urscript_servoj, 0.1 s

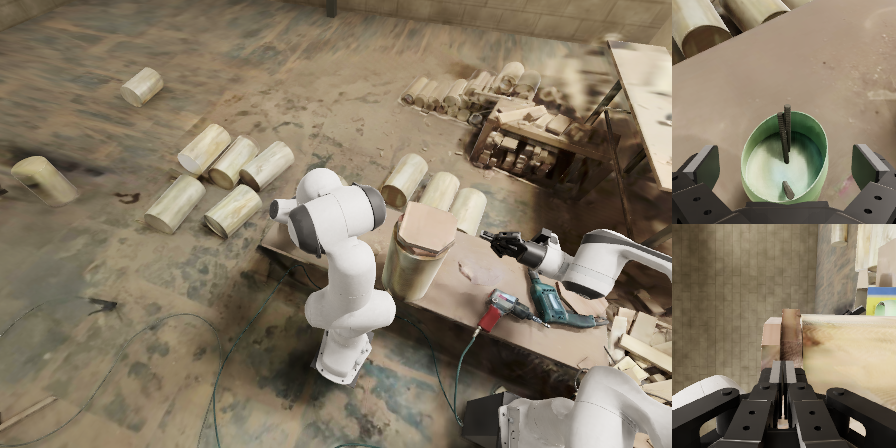R joints -105 30 127 -153 98 128 -99, 381 12 380, 11 99 0, 2 0 -100, 1. L joints 25 4 22 -146 -69 129 93, 394 556 137, 57 -42 -70, -59 -81 1, 85. Camera -280 228 1181, 52 24 -82, 41 -91 -1
servoj([-1.8384, 0.5321, 2.2099, -2.6681, 1.7090, 2.2427, -1.7364]) # right
rq_move(251) # right
servoj([0.4370, 0.0650, 0.3859, -2.5471, -1.2010, 2.2586, 1.6300]) # left
rq_move(0) # left

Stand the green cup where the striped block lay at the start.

servoj([-1.9507, 0.6435, 2.2041, -2.7232, 1.5465, 2.2488, -1.6318]) # right
rq_move(255) # right
rq_move(1) # left
